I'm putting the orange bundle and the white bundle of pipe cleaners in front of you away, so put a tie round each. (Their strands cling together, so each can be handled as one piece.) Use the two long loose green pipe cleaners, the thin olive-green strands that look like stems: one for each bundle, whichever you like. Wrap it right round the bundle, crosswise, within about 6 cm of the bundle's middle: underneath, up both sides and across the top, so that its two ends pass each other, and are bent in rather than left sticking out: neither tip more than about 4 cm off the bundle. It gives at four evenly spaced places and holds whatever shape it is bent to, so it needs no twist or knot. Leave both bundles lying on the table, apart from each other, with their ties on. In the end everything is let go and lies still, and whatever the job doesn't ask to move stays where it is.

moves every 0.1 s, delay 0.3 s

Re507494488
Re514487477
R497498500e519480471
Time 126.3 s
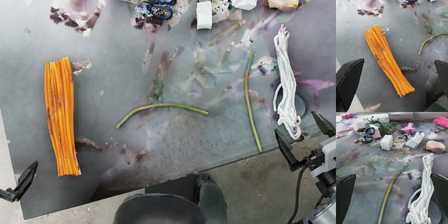C580 R568666273457524587590507543082e561675206 L432650259531559575593498463082e429635185

R495496502502498502500e519477474
R496495503503498502500e518475476
R496495502503499503500e517472479
R499496501e519466479
R500497500e520461480
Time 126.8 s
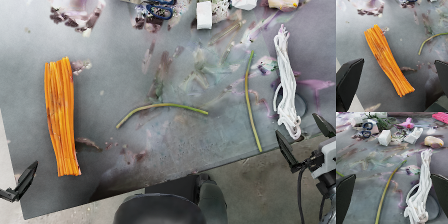C580 R569668272458526587591507542082e566669198 L432650259531559575593498463082e429635185

R502498501e519458484
R503499501500502502500e518455488
R504500501500503502500e514461493
R503500500500503502500
R503500500499503502500
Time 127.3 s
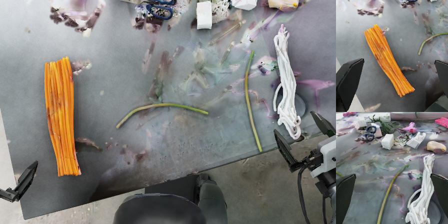C580 R568666272456524586589505544082e573657191 L432650259531559575593498463082e429635185

R503502500
R502503499
R502502499
hold
hold
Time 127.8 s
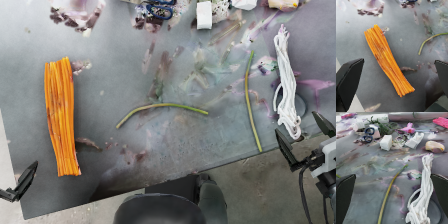C580 R569666272457524587590507542082e576649189 L432650259531559575593498463082e429635185

hold
hold
hold
R503508505496502498490 L508512506500502500500
R505516511492505497490 L515523511500505500500
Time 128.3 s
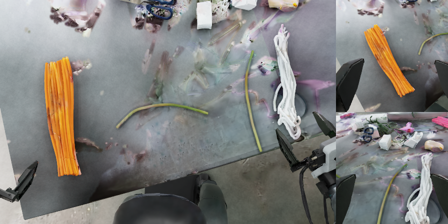C580 R569666272458524588591507542082e576648189 L432650259531559575593498463082e429636186

R507523513489507496494 L522532515499507500500
R508525513488509497500 L524535515499508500500
R509526513488509497500 L524536516499508501500
R508525513488509497500 L523536515499508501500
R508525513488509496500 L523536515498508502500
R508525512487508496500 L524536515499508502500
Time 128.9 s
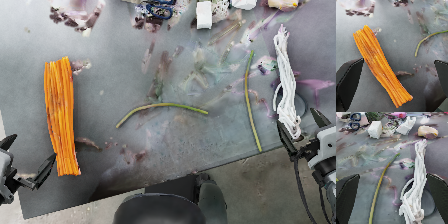C580 R571673277467536587594507533073e579647194 L439659264537557573590497457082e427641188

R509526512487508496500 L524536515499508501500
R510527512487509496500 L525536514499508501460
R509526512488509496500 L526535513500508501460
R509527510487509496500 L526535511500508501462
R509527510486508496500 L527535509499508501481
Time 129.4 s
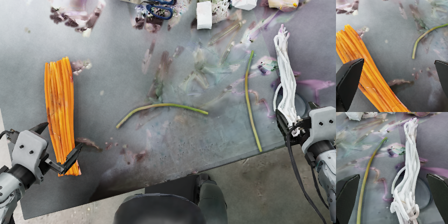C580 R574682283479552583598507520073e581647204 L448674271544558569585497448075e425646194

R510527510486508496500 L528535508499508501492
R510524510488508495500 L527532507499507501500
R508519504491506496500 L519524503499505501500
R504511501494503498500 L516520501499505501500
R502503500 L515516501500505501500
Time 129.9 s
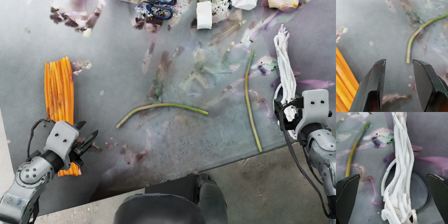C580 R577691289492566575600504508073e581650215 L459688276550558564580497440030e423651202

R500499502 L515514503501505501500e500506512
R500498502 L514512502500504501500
R500497503 L511509502501504501500
R500497503 L510506501501503500500
R500498502 L509506501
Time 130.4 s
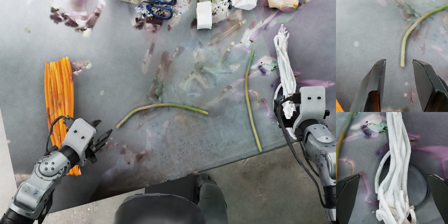C580 R578696289496572569600503503073e581651218 L465697277553560560577497436030e423656207

L509503502501503500500
L508503502501503501500
L508504501501503501500
L507502501501503500500
L505500501
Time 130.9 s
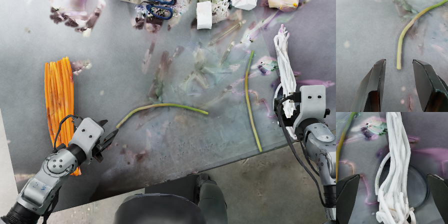C580 R578695290496571570600503503073e581651219 L468701278554560559575497434030e424658210

L504497501
L505496501
L504495501
L504495501
L504496501
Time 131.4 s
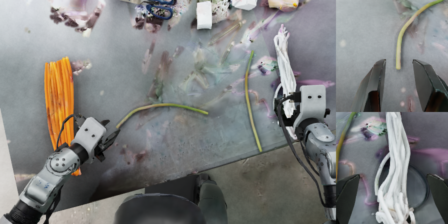C580 R578695290496571570600502503073e581651219 L468703278554561558574497433030e424659211

L503496501
L502498500
hold
hold
hold
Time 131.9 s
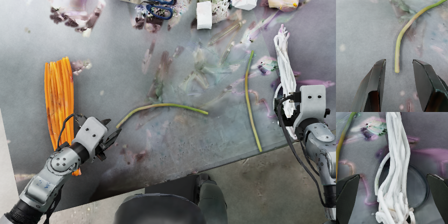C580 R578695290496571570600502503073e581651219 L469701278555560558574498432030e424659211

hold
R500508501 L501508501500499501490
R500515501 L502515503500499500490
R502521502 L502520505500498500494
R503522502 L501522504
R503522502 L502523504
R504522501 L502523504499498501500
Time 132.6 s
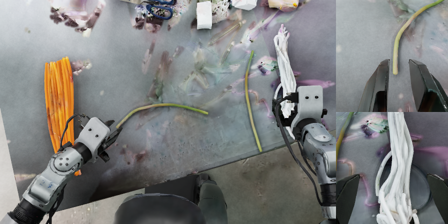C580 R578699290495571570600503504073e580653219 L471705279555559559574498432021e426662212

R503514501 L501515502
R503507500 L500508500
R501501500501500499460 L500503500500500500480
R501501500501500500460 L500503500500500500480
R500501499500500500460 L500503500500500500492
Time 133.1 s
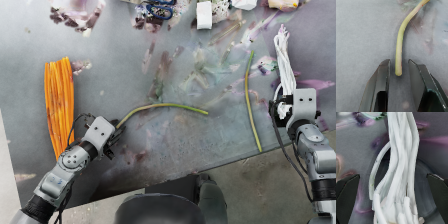C580 R578706291496571570600503503073e578657220 L472711280554560559575498433021e428666213

R500501499500500500460 L499503500
R500504496498500500466 L499502499
R500505496498500500471 L499502499
R500505496498500500472 L499502499
R500505496498500500472 L500502499
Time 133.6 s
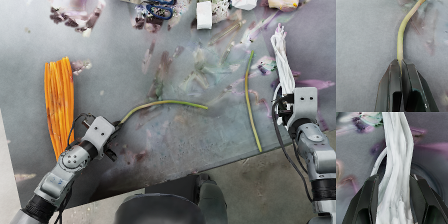C580 R578705292496569572600502503030e578657220 L471711281554559560575499434002e428666213

R500504496498500500473 L500502499
R500494497 L500495499
R500483497 L500488499
R499474498 L500480499
R499467503 L501475501
R498471509505500501475 L503478503502500498499
R499478511506500501476 L503486504502500498499
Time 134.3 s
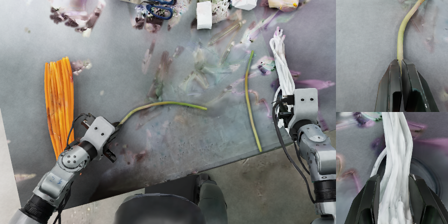C580 R579704289496574567600501504026e579655220 L470710279553562558575499433002e428665213

R499486510505500501476 L503491503502500498499
R500487509505500501490 L502492504503500498499
R500487510505500501490 L502491504503500498499
R500486510506500501490 L503492504503500498499
R500489509505500500490 L503494503
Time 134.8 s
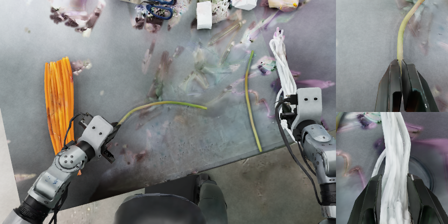C580 R578700288496574567600502504024e580653219 L471707279553562558575498434002e426663213

R500493506503500500490 L501496502
R499497502 L501497501
R500498501
hold
hold
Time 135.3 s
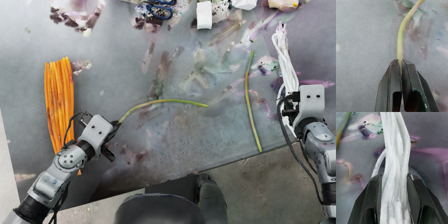C580 R578697291496571570600502504024e580652219 L471705280554560559575498434002e426663213

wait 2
R485498497500499501490 L494502495500495501499
R471496494499497502490 L488503490500490500499
R459495491499496504490 L485501487501487500499
R457497490498495504490 L485499489502487499499
R456497489498495504490 L485498490502487500499
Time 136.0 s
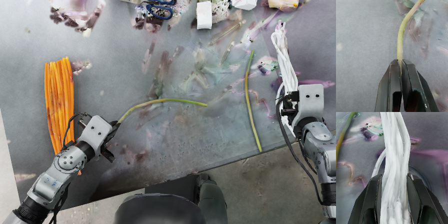C580 R576696291495571570600502505024e580652219 L470706279551561561577499436002e426663211

R457498489498495503490 L485500490502486500499
R455499489498495504490 L489506492501490500499
R455500489498495503490 L494511495501494500499
R455503488497494503490 L495516497501497501499
R455503488497494503490 L497515495
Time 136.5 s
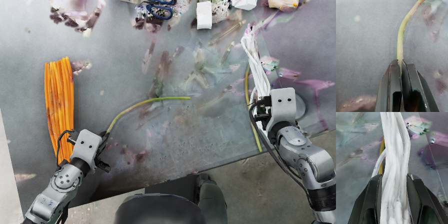C580 R557693288487571569599508511024e578657220 L463707273538560571589498455002e428661201

R455504487497494503490 L499509496
R454505486497494504490 L501505497
R455505486497494503490 L501504497
R454504486497493503490 L501504497
R454503486498493503490 L501503498
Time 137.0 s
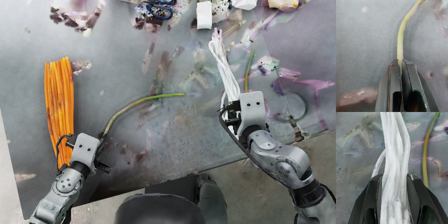C580 R539693285479571567598512517024e573663224 L461710273534559573591500458002e429663199

R454504486497493503490 L501502498
R453503486498494503490
R454503486498494503490
R455504485498494503490
R455503486498493503490
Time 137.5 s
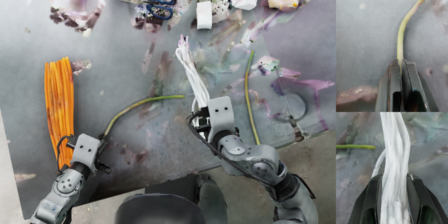C580 R523693282472571565596516523024e566668229 L461711273535559573590499457002e429663199

R456503488498494502490
R457508488498494501490
R457512488499495501490
R459515488499495501490
R465520490500496501490
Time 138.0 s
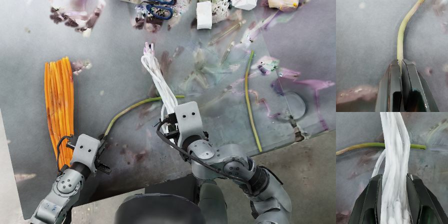C580 R503694278463571560593523530023e554674233 L461711273535559573590499457002e429663199

R471524491501496500490
R482518493501497500490
R488511494501497500490
R492507494501497500490
R492505494500497500490
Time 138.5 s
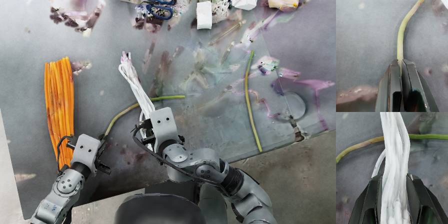C580 R492702276462571559592524531023e547677233 L461711273535559573590499457002e429663199

R492503494500497500490
R493501494500497500540
R493500494500497500540
R492499494500497500540
R492499494500497501527
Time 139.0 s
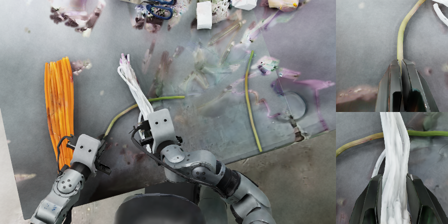C580 R492704276462571559592523531026e546677232 L461711273535559572590499457002e429663199

R494500495501497500513
R496499497501498500505
R498499499
hold
hold
